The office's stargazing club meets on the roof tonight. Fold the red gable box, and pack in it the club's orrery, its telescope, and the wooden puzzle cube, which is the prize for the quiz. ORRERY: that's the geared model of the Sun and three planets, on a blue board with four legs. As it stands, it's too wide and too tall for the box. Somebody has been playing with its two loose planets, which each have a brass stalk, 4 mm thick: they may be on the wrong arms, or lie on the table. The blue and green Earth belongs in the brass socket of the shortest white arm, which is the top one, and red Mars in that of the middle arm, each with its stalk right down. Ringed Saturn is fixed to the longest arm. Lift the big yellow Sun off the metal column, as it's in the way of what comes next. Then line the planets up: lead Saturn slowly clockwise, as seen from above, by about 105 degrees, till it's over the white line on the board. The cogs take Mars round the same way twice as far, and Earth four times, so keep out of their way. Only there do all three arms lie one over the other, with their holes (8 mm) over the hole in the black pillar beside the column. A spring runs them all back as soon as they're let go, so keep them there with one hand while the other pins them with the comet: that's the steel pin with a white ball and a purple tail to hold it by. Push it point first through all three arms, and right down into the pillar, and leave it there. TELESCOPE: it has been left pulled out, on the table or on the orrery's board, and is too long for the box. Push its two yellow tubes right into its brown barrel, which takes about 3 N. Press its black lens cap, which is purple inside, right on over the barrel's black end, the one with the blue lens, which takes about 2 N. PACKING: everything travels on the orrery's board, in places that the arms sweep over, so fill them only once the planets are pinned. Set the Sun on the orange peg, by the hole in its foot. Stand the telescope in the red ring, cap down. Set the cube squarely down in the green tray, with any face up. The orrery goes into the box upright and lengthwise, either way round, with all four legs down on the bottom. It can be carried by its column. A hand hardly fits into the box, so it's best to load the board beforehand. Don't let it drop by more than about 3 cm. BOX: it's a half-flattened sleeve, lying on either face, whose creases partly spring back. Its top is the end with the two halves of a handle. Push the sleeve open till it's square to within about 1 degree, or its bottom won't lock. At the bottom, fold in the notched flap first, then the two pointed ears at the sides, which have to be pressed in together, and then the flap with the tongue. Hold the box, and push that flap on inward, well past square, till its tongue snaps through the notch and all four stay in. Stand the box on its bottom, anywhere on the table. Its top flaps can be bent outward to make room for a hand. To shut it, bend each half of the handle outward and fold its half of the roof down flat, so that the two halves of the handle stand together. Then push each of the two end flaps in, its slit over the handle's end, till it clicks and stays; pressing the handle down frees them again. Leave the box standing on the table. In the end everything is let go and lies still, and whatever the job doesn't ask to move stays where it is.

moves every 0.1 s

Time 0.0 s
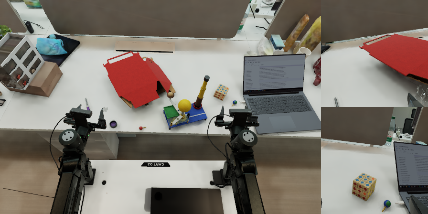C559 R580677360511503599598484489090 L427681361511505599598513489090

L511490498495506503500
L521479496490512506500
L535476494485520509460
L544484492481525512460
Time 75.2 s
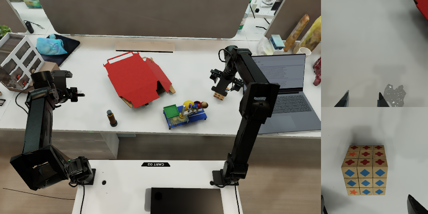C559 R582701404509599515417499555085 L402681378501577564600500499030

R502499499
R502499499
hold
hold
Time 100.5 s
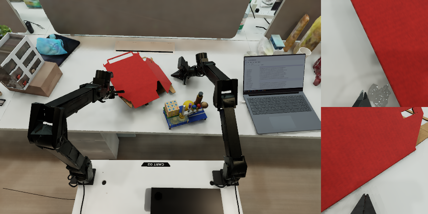C559 R517718438409540513515500599000 L436705397496583556600500507000

hold
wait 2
R498503499 L502501502
R496506498 L505502503
R494510497 L508503505
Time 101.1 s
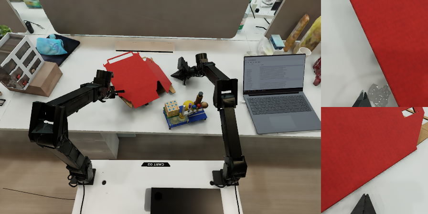C559 R516719438409540513515501599000 L437706398496583556600500507000

R492512497 L510502506
R490509497 L510501507
R490505496 L510500507
R491504496 L509498506
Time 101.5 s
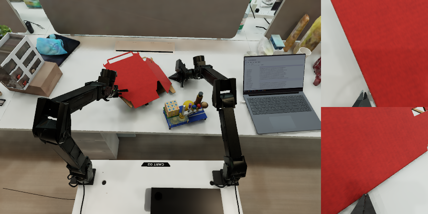C559 R513721436409539512514501599000 L441707400496583556600501507000

R492504497 L508496505
R495504499 L510493505
R495504499 L513491506
R494504498 L515490506501503498500
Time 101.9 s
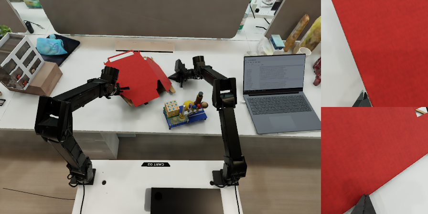C559 R513720436409539514515500599000 L442704402492583556600503509000

R494505497 L516490505501503497500
R492504496499499498500 L515490505501503497500
R491504495 L514491506500504497500
R488503493499497498500 L510493506500504497500
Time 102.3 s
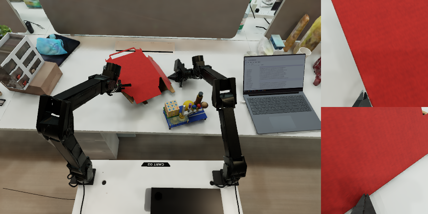C559 R512720436410541514515499599000 L444701404493582556600503509000

R487503491499496498500 L507494505500505497500
R485503489498496498500 L504494505500506497500
R484504488498496498500 L502494506500507498500
R483505488498496498500 L501495506500508498500
